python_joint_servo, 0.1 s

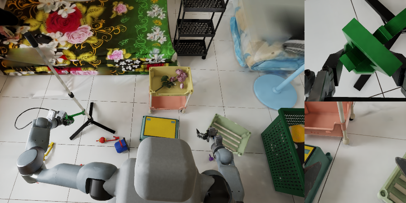R joints -94 55 38 106 28 -19 -13, 429 -329 241, 79 21 -57, 26 -97 0, 101. L joints 42 -15 21 -52 -56 13 39, 439 653 199, 47 -14 -87, -29 -96 0, 54. Camera -48 40 1535, 45 1 -89, 6 -100 2
right.servo_j([-1.637, 0.952, 0.665, 1.858, 0.485, -0.340, -0.220])
right.gripper.move(0.101)
left.servo_j([0.735, -0.262, 0.367, -0.913, -0.983, 0.233, 0.681])
left.gripper.move(0.054)

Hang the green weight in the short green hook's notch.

left.servo_j([0.731, -0.277, 0.368, -0.893, -0.976, 0.222, 0.680])
left.gripper.move(0.013)
